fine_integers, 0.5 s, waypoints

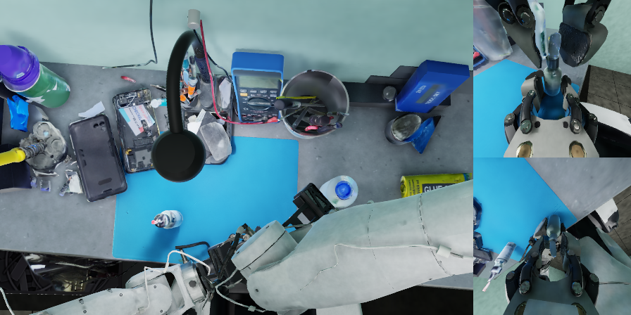R 214 -18 89, 2 0 -100, -74 -67 -1, 31. L 214 -19 36, 40 -91 -9, -91 -41 2, 31. Camera 290 1 890, 11 6 -99, 1 -100 -6
21380,-1775,8949,-28672,12685,-272,3098,21395,-1919,3638,15931,-10151,14417,3125

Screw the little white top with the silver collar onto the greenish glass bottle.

21333,-1768,8935,-30640,6458,-221,3128,21394,-1893,3434,15987,-10200,14391,0
